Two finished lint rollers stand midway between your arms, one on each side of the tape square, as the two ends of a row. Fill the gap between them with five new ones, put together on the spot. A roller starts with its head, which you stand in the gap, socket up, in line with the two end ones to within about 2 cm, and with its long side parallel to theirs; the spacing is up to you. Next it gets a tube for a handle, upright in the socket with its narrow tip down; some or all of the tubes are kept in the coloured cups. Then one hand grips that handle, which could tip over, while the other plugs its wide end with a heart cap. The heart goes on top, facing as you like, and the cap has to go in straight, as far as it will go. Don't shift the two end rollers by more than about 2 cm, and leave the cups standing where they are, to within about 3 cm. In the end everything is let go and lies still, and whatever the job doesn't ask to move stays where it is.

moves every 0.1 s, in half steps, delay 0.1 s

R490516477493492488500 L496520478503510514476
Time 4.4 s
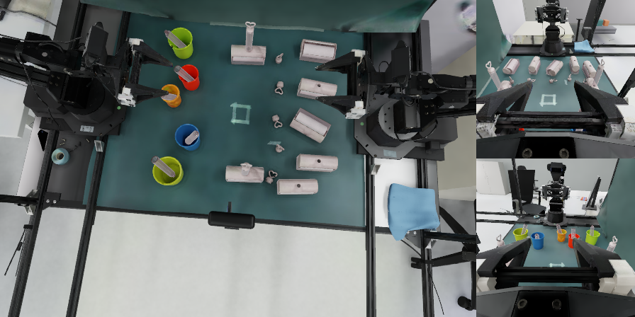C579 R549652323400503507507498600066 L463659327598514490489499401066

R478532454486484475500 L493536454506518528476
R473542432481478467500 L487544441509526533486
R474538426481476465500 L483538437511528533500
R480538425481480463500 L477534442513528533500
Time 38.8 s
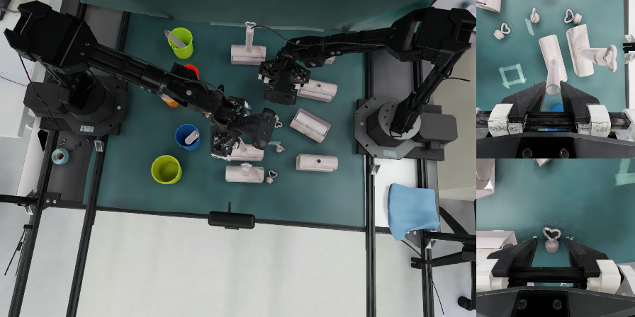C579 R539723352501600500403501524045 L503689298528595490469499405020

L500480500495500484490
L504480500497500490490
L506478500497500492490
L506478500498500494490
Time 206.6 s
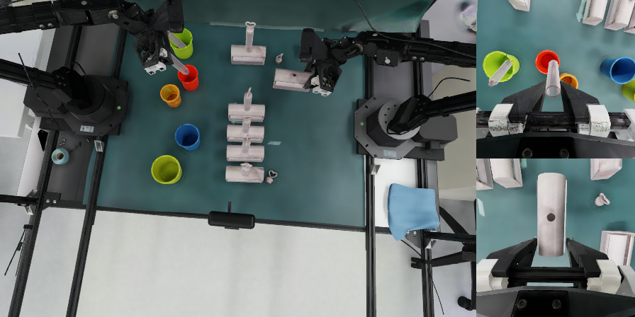C579 R552701349461592504514502599045 L460679351535594501513496401019

R411484485502490504490 L559470463502508500490
R431484489502492506490 L544476473
R433492489502492506490 L544478473502504500490
R425498488502494506490 L550476466504504500490
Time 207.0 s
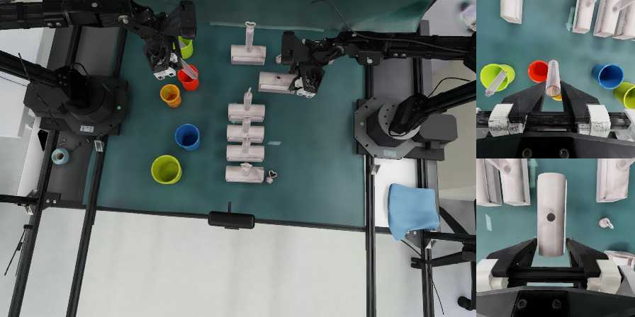C579 R541701347461592502509502600045 L467675346535594501509497400019

R416500482502494506490 L555474458504506500490
R435494487502494506490 L542478467502506498490
R449502494502496506490 L523486486
R456506499502498506490 L512492499
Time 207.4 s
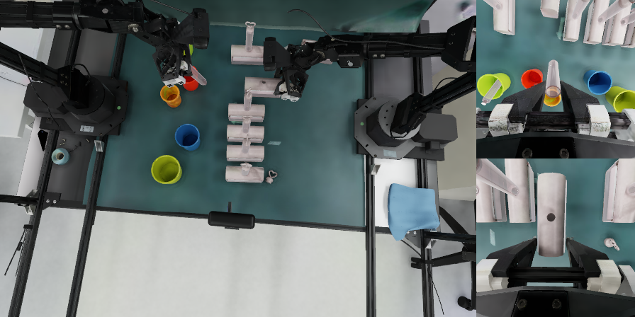C579 R531704345461592501506502600045 L473672339535594500506498400019

R456508499502500506490 L508496503
R460502497502500506490 L508496503
R466500497502500506490 L508494503
R470496500503498508490 L508494503
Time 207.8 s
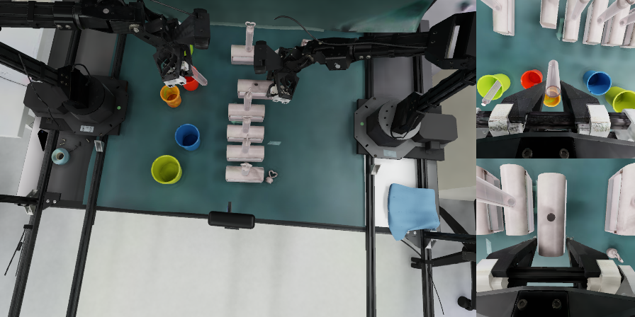C579 R526708345461592501507502600045 L474672339535594500506498400019

R472492498503498508490 L504496504
R474492498502498506490 L502498502
R472492496502498506490
R474492498502498506490
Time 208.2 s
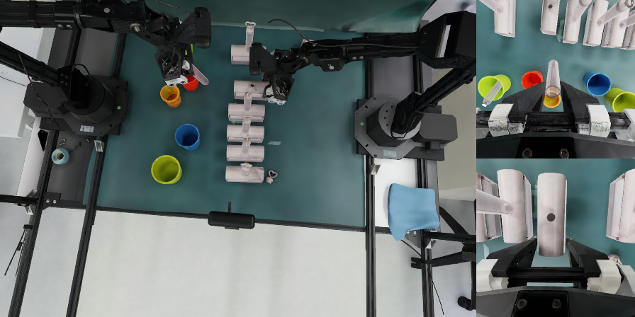C579 R523710345461592501506502600045 L474672340536593501506498400019

R478488500502500506490
R482484499502500506490
R486482497502498506490
R488480495502498506490
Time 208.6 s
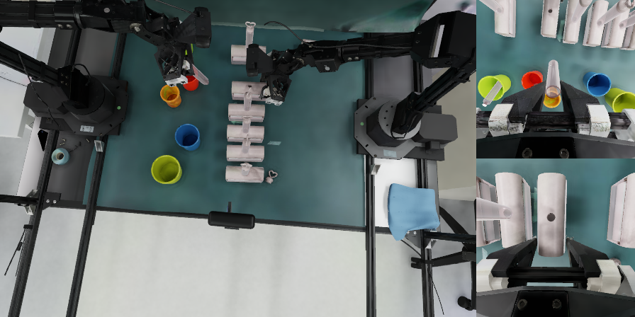C579 R522711345461592501507502600045 L474672340536593501506498400019

R488480497503498508490
R488480497503498508490
R488480497502500506490
R492482499
R494486500
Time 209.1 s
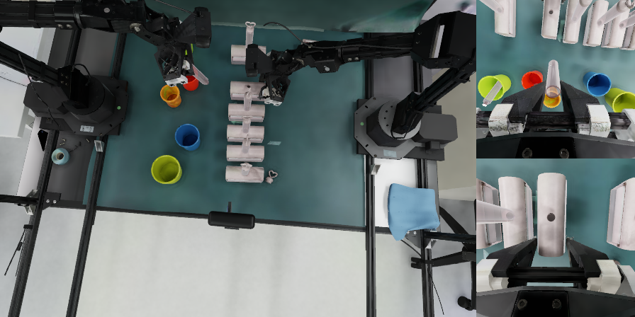C579 R521710345459591502506501600045 L474672340536593501506498400019

R500494500
hold
hold
hold
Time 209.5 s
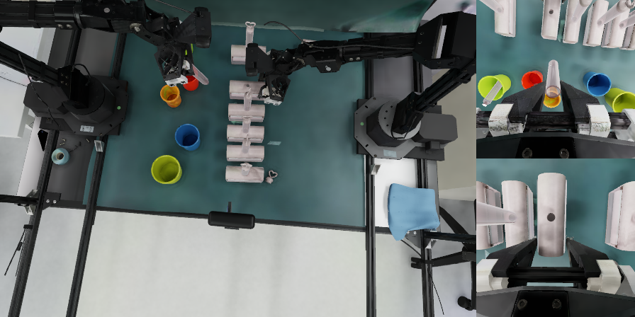C579 R521709345459591502506501600045 L474672340535593501506498400019

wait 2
R500512502500498500490
R500520504
R500526506
R506534506500498498490
R508538503
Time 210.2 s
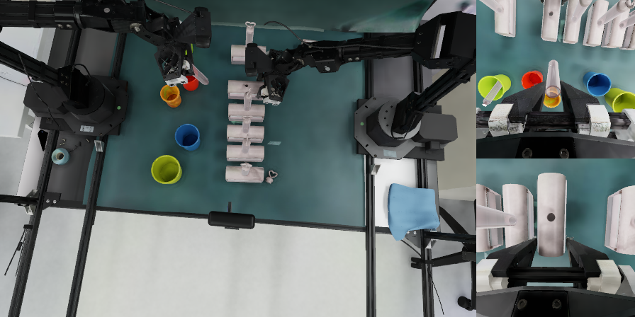C579 R519709345456590502504500600045 L474672340535593501506498400019

R510538503
R512538503
R512538503
R514532503
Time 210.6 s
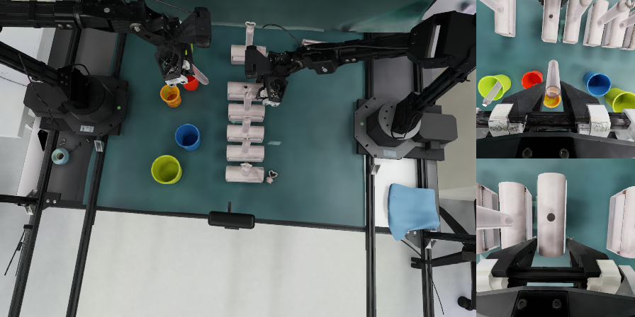C579 R519712345456590502504500600045 L474672340535593501506498400019

R514526503
R514522501
R512522501
R512522501
R514522501
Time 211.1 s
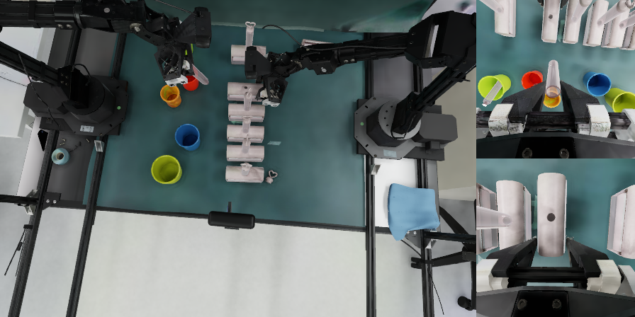C579 R519714345456590502504500600045 L474672340535593501506498400019

R510516501
R506510502
R502506502
hold
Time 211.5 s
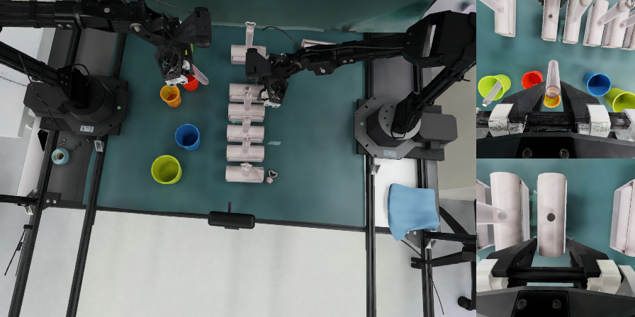C579 R520716345458591501504500600045 L474672340535593501506498400019

hold
hold
hold
R500498500500498502514
R500498500500498502505
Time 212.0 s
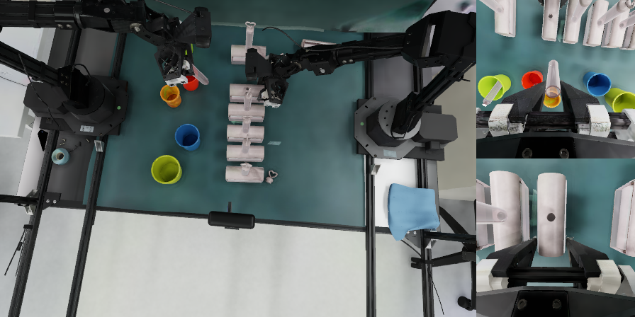C579 R520716345458591501504500600046 L474672340536593501506498400019

hold
hold
hold
hold
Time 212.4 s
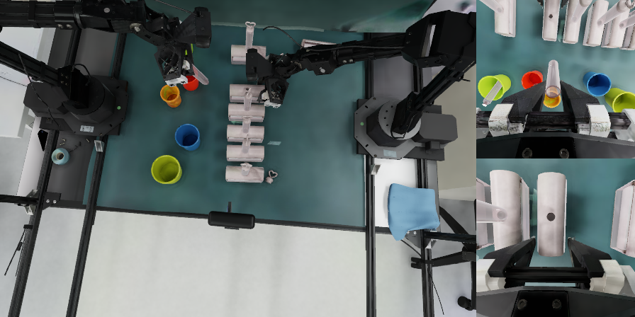C579 R521716345458591501504501600050 L474672340536593501506498400019

hold
R510470501
R522442500
R530424500498502500500
R525438488492512501500
R520456476488522499500
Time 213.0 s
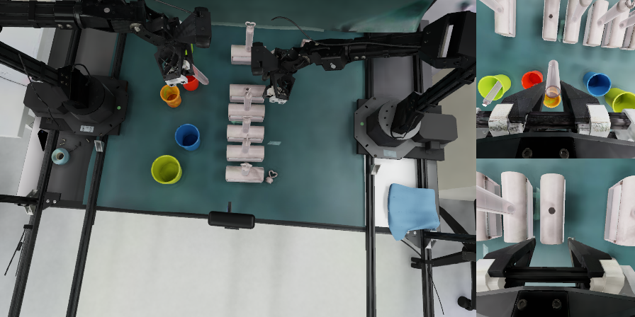C579 R525706345457590501506502600050 L474672340536593501506498400019

R511478465482530497500
R504490454480532498500
R502498450478532498500
R502500450478534498500
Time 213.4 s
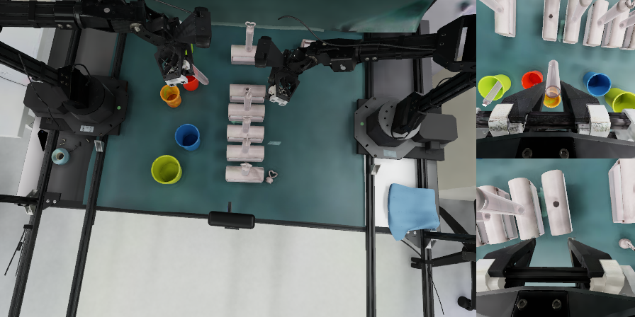C579 R527704339458591498528514595050 L474672340536593501506498400019

R502500454478532498500 L529508506
R503500456482528497500 L557516510
R501500466486522497500 L563520509500498502490
R501498466486520497500 L567520511
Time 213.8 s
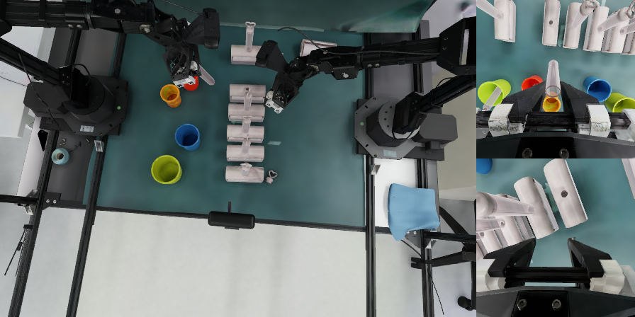C579 R527704333459591496546525585050 L481674340535594501506498400019

R503498464484524497500 L573522512
R504500468486522497500 L567520511
R505502465486520497500 L569520515
R505500463486522497500 L573520514
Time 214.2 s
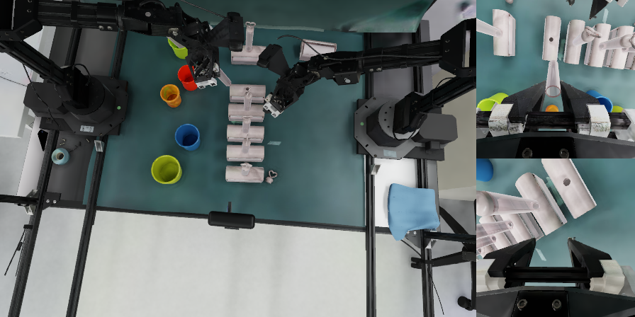C579 R528704328460591493559532574050 L493678341534594501507498400019

R504500468486522497500 L563518513500496500490
R505500463486524497500 L551534512
R507500461482528495500 L545552509
R504500470488518497500 L529540508
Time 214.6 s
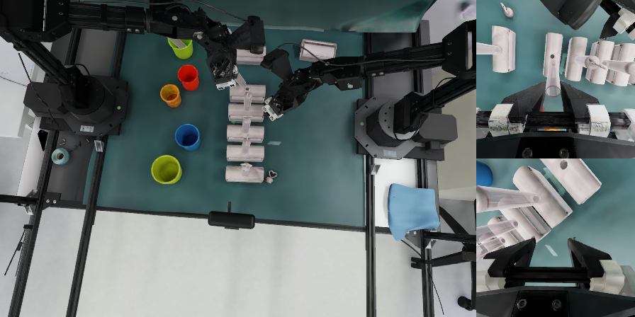C579 R529705323460591491572537559050 L503685343534594501507499400019

R506502469488522495500 L515516507
R509502463483528493500 L504498506
R511502457481532493500 L502494506
R513500455479534494500 L502494504
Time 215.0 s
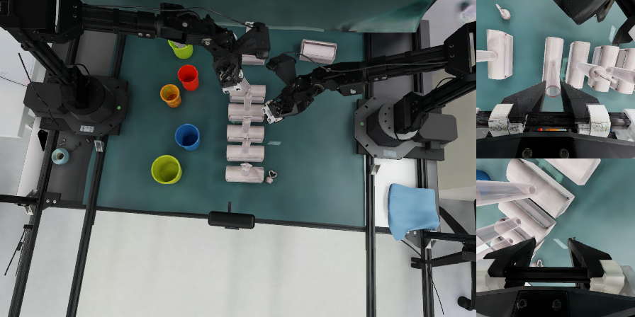C579 R531705317461592489583540540050 L505688343534594501507499400019

R515502455481534491500 L502494506
R515502457481534491500 L500498504
R515504457481532491500
R515504459481532489500 L500496500
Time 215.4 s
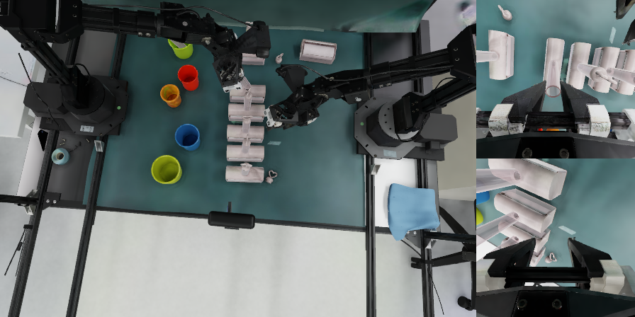C579 R533705310463592486591539514050 L505687344534594501508499400019

R517504461481534489500 L500496500
R519504460481534489500
R521506458481534489500 L500496500
R519506458483534489500
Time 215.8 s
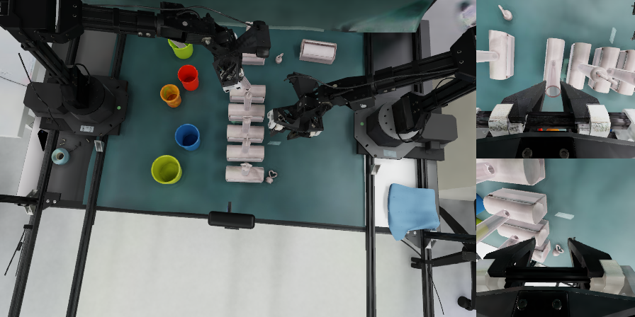C579 R536706304464592483593534487050 L505687344534594502508499400019

R515508459483534487500
R513510459483534487500
R505514458483534487500
R501522456483534485500
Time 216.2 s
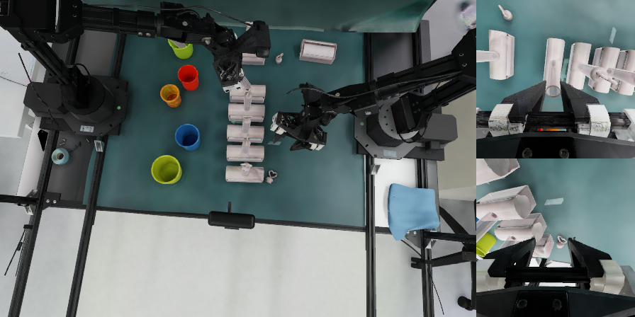C579 R538706297465592481588525461050 L505687344534594502508499400019

R498528454485534483500
R495524454485534485500
R491520455485530487500
R493518460487526489500
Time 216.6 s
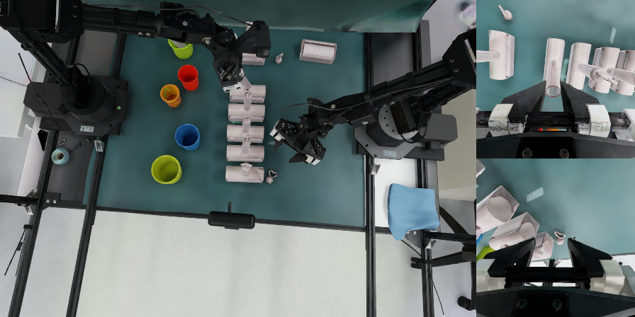C579 R538710290469593478579512439050 L505687344534594502508499400019

R493514464489522491500
R494510474496512494500
R496510480496510494500
R494510480496510494500
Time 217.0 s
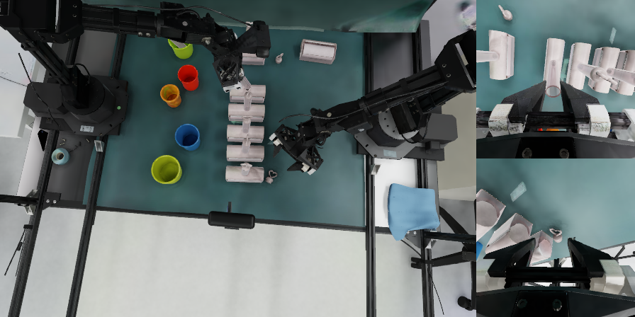C579 R538712286470593477571506430050 L505687344534594502508499400019

R496510478496512494500
R496510476496512494500
R496510476496510494500
R496508480496508494500
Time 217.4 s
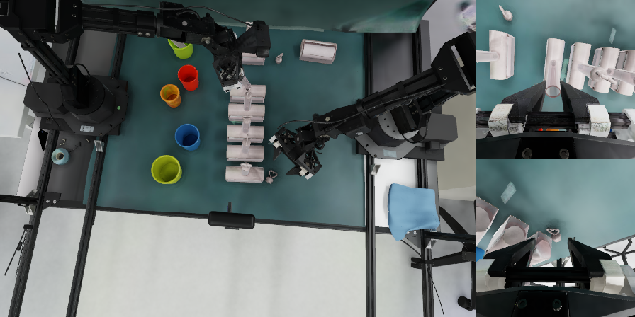C579 R537713283471593477565501424050 L505687344535594502508499400019

R497508486
R497504490
R497504492
R497504492
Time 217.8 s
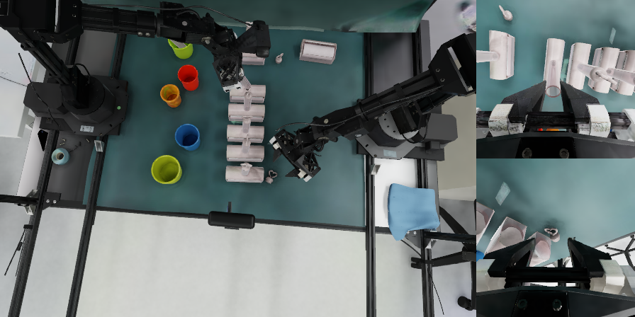C579 R537713283471593476563500422050 L505687344535594502508499400019

R499504492
R500502494
hold
hold
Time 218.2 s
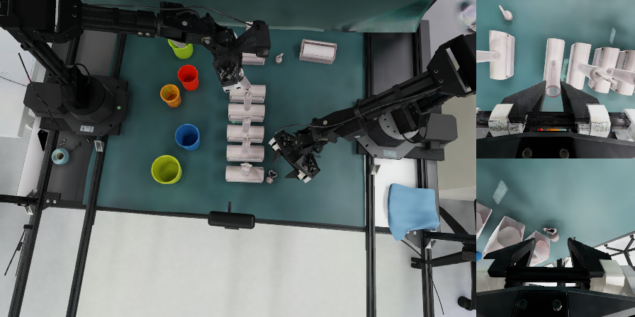C579 R537714282472593476563499423050 L505687344535594502508499400019

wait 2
R490518495500508500491 L498506500
R479534492500514500491 L498512500
R481530493502510502495 L498512500
R486526495502506502500 L498512500
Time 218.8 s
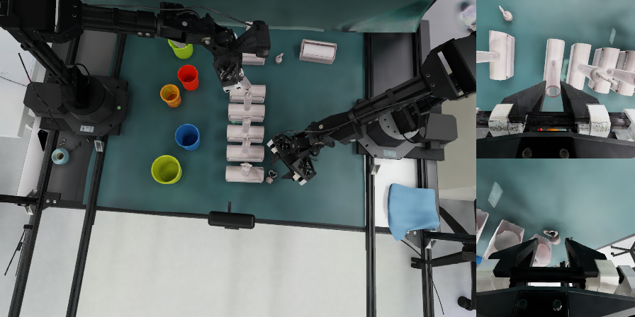C579 R535718280471593478558499419042 L505687344535594502508499400019

R487526493 L496512500
R487526493 L496512500
R490522495 L496514500
R492518497 L498510500
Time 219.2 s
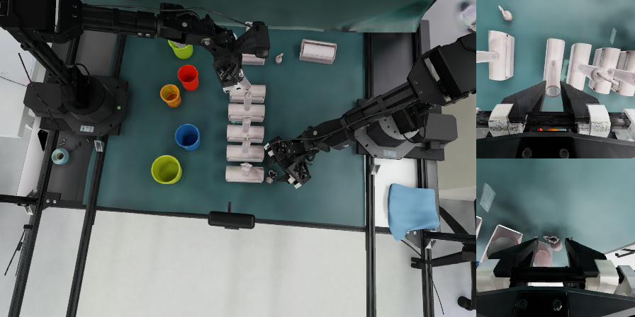C579 R533722280470593479557500418042 L505688344535594502508499400019

R494510496 L498510500
R496504498 L496516500
L496518500
L494516500
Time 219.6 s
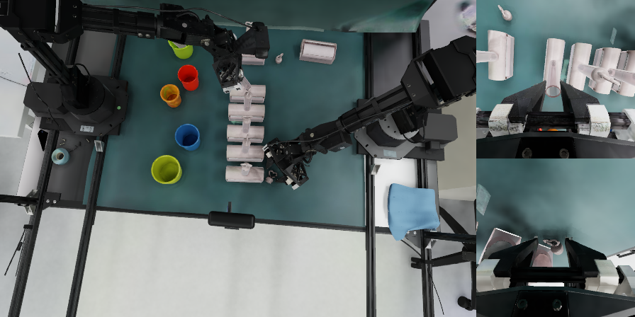C579 R532724279470593479557500418042 L505689344536593502508499400019

L492514501
L490514501
L490510501
L494504500
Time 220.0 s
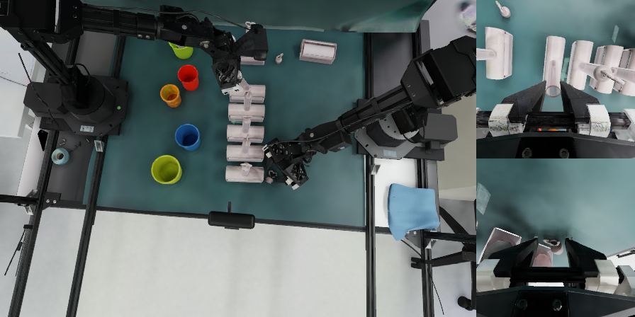C579 R532724279470593479557500418042 L504690344535594502508499400019

L494506500
L496504500
L496504500
L498504500
L498504500
L498504500
L498504500
L498504500
L498504500
L498504500
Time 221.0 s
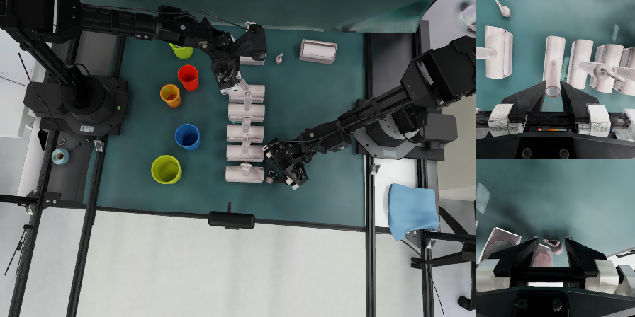C579 R532724279470593479557500418042 L504690343535594502508499400019

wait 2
R500498500500502500460
R500500500500502500460
R502500500500502500472
R500500500500500500479
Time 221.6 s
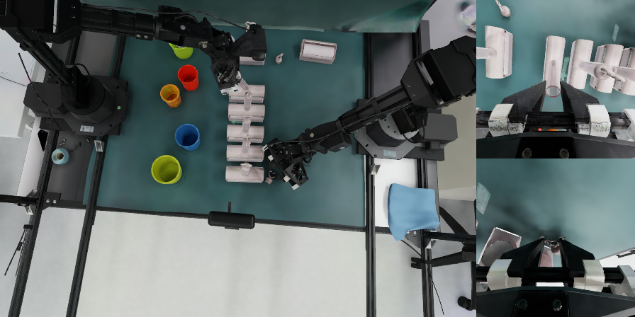C579 R532724279470593479557500418021 L504690343535594502508499400019

R502500500500500500479
R502500500500500500479
R508490499 L508500501499500510490
R514480497 L516500501498500522490
R530484498 L524498502496500530490
